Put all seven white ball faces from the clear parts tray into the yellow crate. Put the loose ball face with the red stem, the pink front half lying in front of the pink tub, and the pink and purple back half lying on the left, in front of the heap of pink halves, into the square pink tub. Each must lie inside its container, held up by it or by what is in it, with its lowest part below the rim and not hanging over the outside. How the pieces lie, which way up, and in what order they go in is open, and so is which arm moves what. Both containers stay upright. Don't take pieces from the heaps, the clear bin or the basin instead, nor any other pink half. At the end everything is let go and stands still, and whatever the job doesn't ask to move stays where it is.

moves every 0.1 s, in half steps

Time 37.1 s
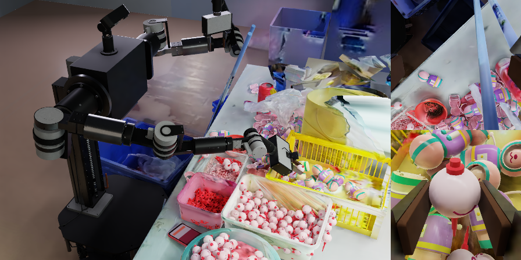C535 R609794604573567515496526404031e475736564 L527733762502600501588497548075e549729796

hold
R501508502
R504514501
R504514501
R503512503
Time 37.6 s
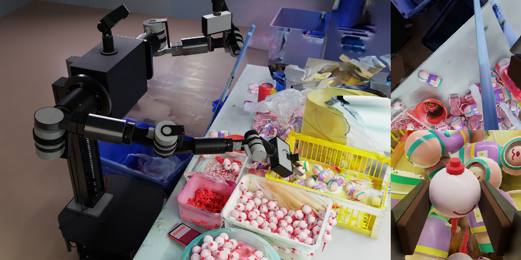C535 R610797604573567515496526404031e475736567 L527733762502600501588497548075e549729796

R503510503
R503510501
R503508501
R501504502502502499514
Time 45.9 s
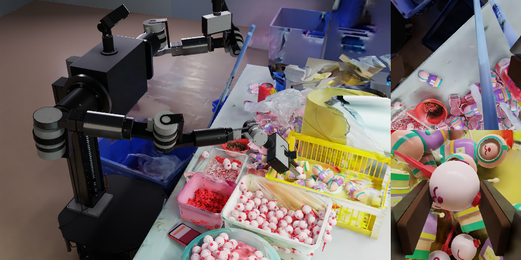C535 R606793600569573503486517403031e476730567 L527733762502600501588497548075e549729796

R500504500
hold
hold
hold
R502508499
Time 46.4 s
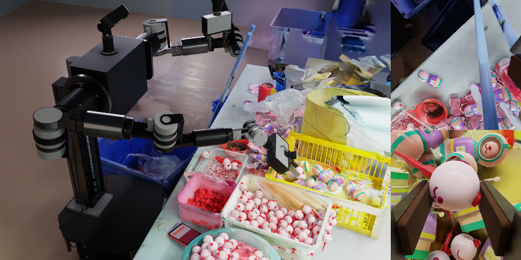C535 R606794599569573503486517402031e476730567 L527733762502600501588497548075e549729796

R504514501
R505514502
R505512502
R503512501
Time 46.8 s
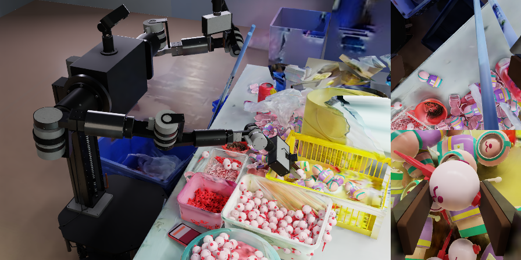C535 R607797599569573503486517402031e476731571 L527733762502600501588497548075e549729796

R503510501
R503508501
R501504502500500500514
R499500503500500500514
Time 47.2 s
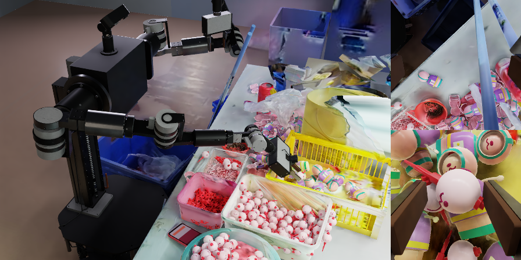C535 R608798600569573503486517403042e476731573 L527733762502600501588497548075e549729796

R499500503500500500505
hold
hold
hold
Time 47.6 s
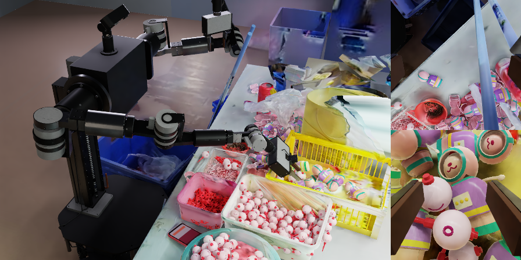C535 R607798600569573503486517403044e476731572 L527733762502600501588497548075e549729796

R496490499
R491478499
R492474496
R497484497
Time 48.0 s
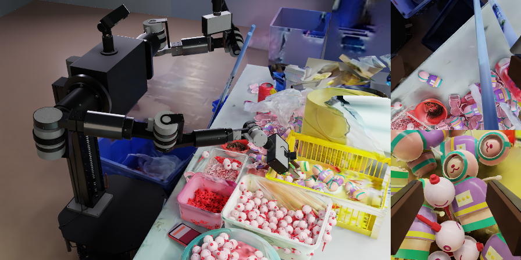C535 R606794600569573503486517402044e476731567 L527733762502600501588497548075e549729796

R499496498e499508492
Re501510496
hold
hold
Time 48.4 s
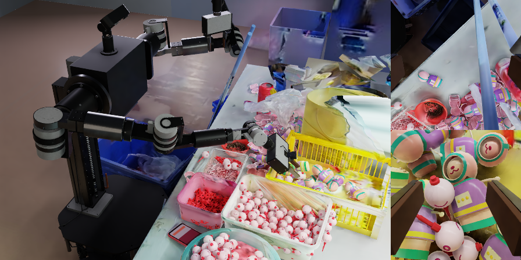C535 R606794600569573503486517402044e476732567 L527733762502600501588497548075e549729796

hold
hold
hold
hold
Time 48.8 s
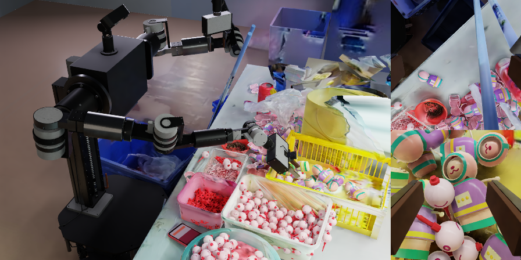C535 R606794600569573503486517402044e476731566 L527733762502600501588497548075e549729796

hold
R495490504496494501500e501494496
R478462516488480509500e500474489
R455430529478464514500e501450485
R437412538473454518500e499438479
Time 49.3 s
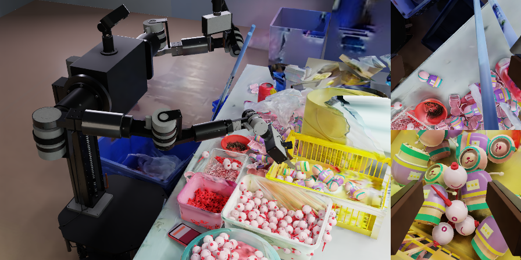C535 R600786604563578506501507400044e476726564 L527733762502600501588497548075e549729796

R426412537473450518500e498436482
R431426531478454514500e496444482
R454454514484470510500e497464491
R485482505494490502500e499486498
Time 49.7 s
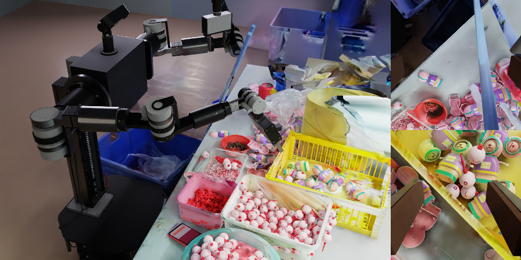C535 R585771610550586510533492406044e475715561 L527733762502600501588497548075e549729796

R501496502
hold
hold
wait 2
R497502503498498501500e501500502
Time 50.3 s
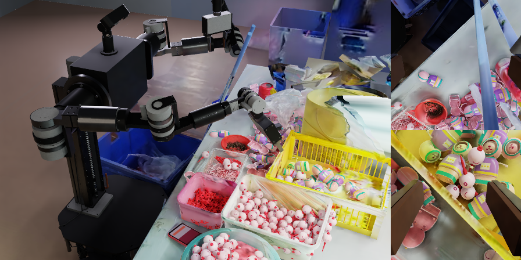C535 R585771610550586510534492406044e475714561 L527733762502600501588497548075e549729796

R489508506497492503500e501502504
R483518511494484506500e501504504
R476526517490478508500e502506510
R468532522489472510500e502506510
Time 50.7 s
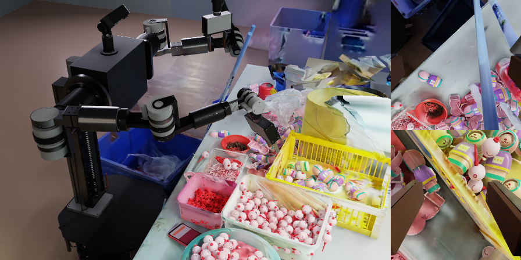C535 R581776613544589512547488413044e475715562 L527733762502600501588497548075e549729796

R460538525490468512500e502508510
R455540529488462513500e502510510
R449542529488456513500e502512512
R444542533488454513500e502512510
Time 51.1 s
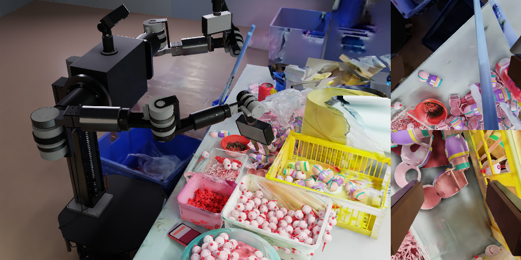C535 R570785620530594515574487434044e476717565 L527733762502600501588497548075e549729796

R441542532488452513500e501512515
R439540532492450513500e501512515
R439536531493450515500e502512516
R440534528495450515500e500512519
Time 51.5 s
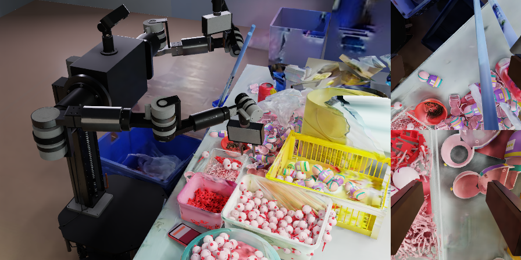C535 R556793626513598517595493469044e476720568 L527733762502600501588497548075e549729796

R442530529498450511500e500510513
R443526525498454511500e500510511
R447522523500458511500e500510513
R454518521503462509500e500508511
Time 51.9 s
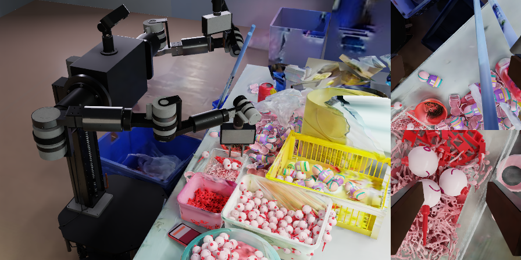C535 R544798632498598518600501504044e476722571 L527733762502600501588497548075e549729796

R460514514503466508500e499508509
R468512512502474506500e499506509
R476508511502482506500e499504509
R487504505501490502500e501504508
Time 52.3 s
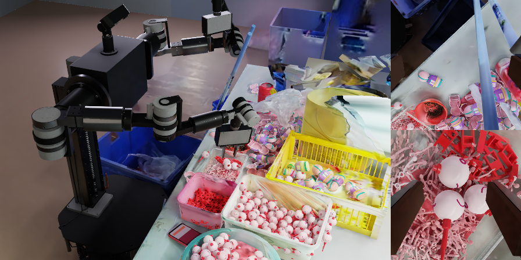C535 R537800634491598519597505523044e476723572 L527733762502600501588497548075e549729796

R497502503e501502502
hold
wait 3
R497512503500494500500
R496522506500490500500
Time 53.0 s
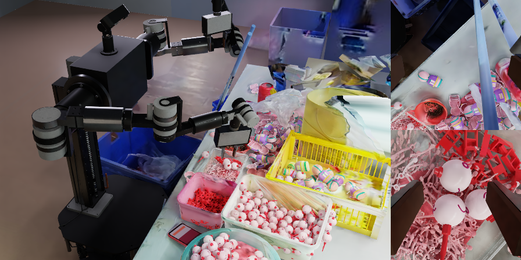C535 R537802635490598519597505525044e476724573 L527733762502600501588497548075e549729796

R496526508500490500500
R498520505500492500500
R498520505
R498524505
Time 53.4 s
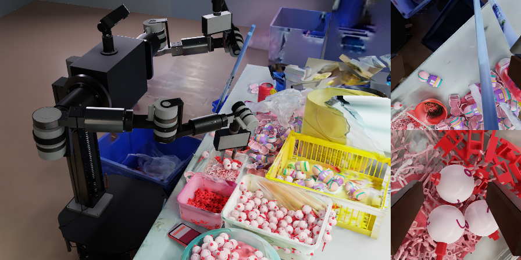C535 R536807636489598518595505530044e476727575 L527733762502600501588497548075e549729796

R496526506
R497524503
R497522503e499524498
R497516503e499522498
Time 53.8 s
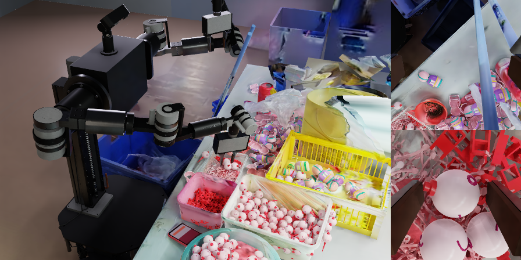C535 R536812637489598518595505531044e476731575 L527733762502600501588497548075e549729796

R499508503502500499475
R500502500500500500475
R500500500500502500489
R500500500500502500489
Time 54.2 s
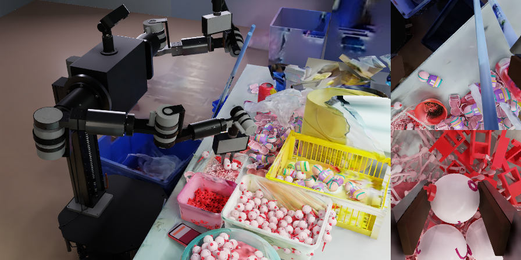C535 R536813637490598518595504530031e476732575 L527733762502600501588497548075e549729796

R499500498500500500489
R502488499
R503476497
R501472497
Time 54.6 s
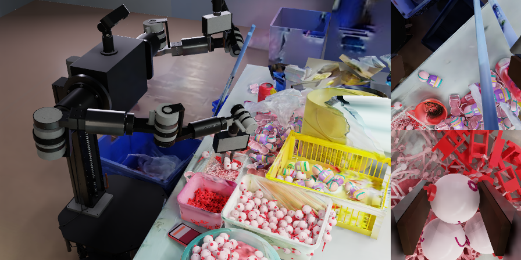C535 R536809637490598518595504531031e476730574 L527733762502600501588497548075e549729796

R501472497
R503472497
R501472497
R501476497
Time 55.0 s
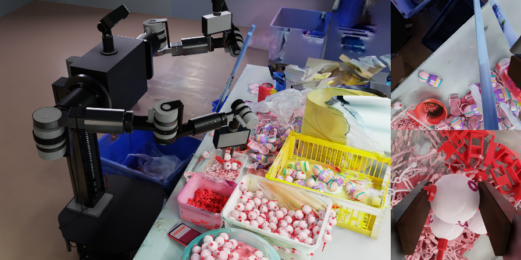C535 R536804636490598518595504531031e476727574 L527733762502600501588497548075e549729796

R502488499
hold
hold
hold
R504498499500502500490e501498502
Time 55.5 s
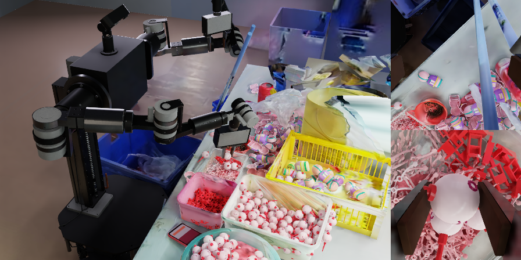C535 R536803636490598518595504530031e476726574 L527733762502600501588497548075e549729796

R513494495497510499490e500494500
R524486489496522495490e500490494
R535478485497530492490e501486485
R546472479499536492490e502484487
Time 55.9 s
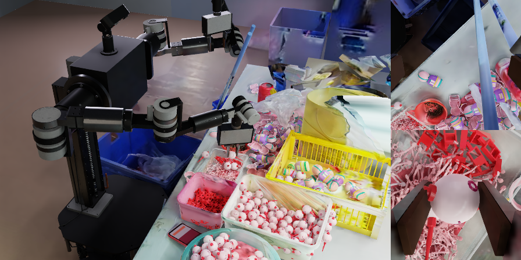C535 R543799634497598518599501511031e476724573 L527733762502600501588497548075e549729796

R553464475498544490490e501480485
R558458471500548489490e500476483
R559452470502550487490e500476481
R562448467503554486490e498474482
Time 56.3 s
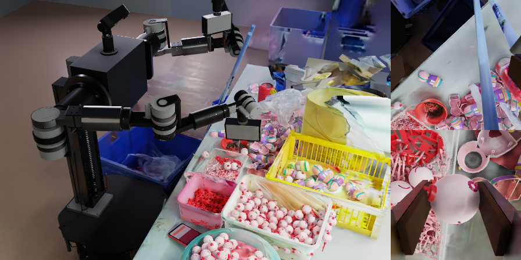C535 R556789627513598516596492472031e476719569 L527733762502600501588497548075e549729796

R562444467508554487490e498474484
R560442466508552487490e497474486
R556442467510550486490e498474488
R552442468510546488490e497476486
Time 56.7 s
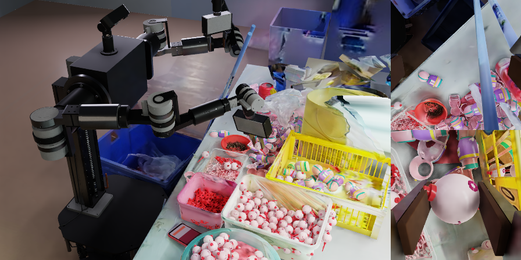C535 R568778621528595515578486439031e475714566 L527733762502600501588497548075e549729796

R547444470510540488490e497478491
R539450478510536488490e497480486
R530460478510530492490e497484491
R522470484508520493490e498488494
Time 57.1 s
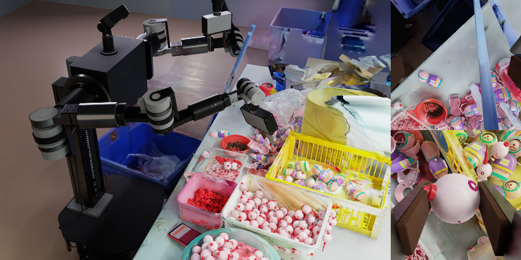C535 R577767615541591513555487418031e475709564 L527733762502600501588497548075e549729796

R512482491503510497490e498494494
R503494497e501498502
hold
hold
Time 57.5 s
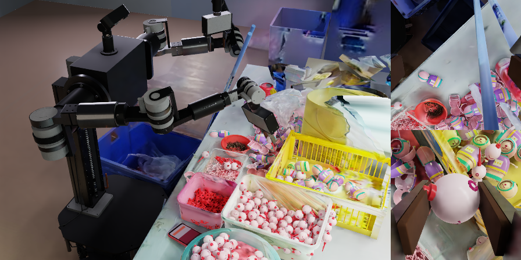C535 R578765614541590512553487416031e475709564 L527733762502600501588497548075e549729796

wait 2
R508504497501504497490e501504496
R523516492507514495490e501514497
R539534484512526491490e504524501
R553548477515536488490e504534505
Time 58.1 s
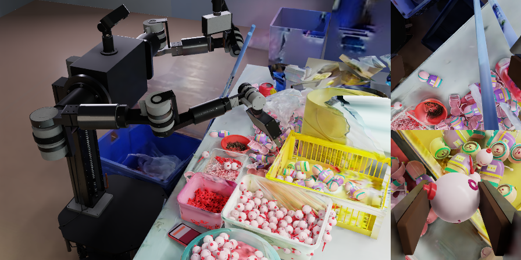C535 R583769613547587512542490410031e475711563 L527733762502600501588497548075e549729796

R559558470517542488490e506544511
R561564469521542486490e505548513
R559566468522542486490e504550511
R550566467521540486490e502548512
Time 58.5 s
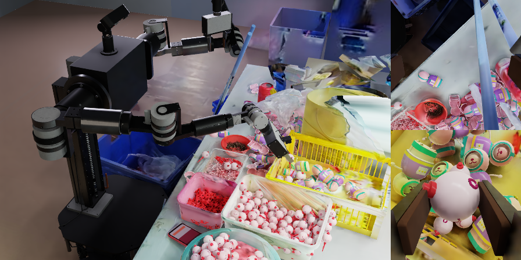C535 R599783605562578506505504400031e476722565 L527733762502600501588497548075e549729796

R541562472521534486490e502544510
R532554476517528489490e499538509
R521542482514520493490e499530509
R512526491509512495490e499516503
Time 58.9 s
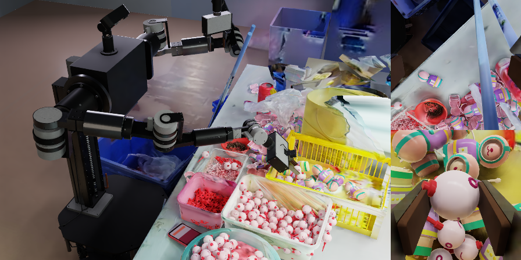C535 R605792600568573504488516402031e476729567 L527733762502600501588497548075e549729796

R502510495e499506503
hold
hold
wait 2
R503508501
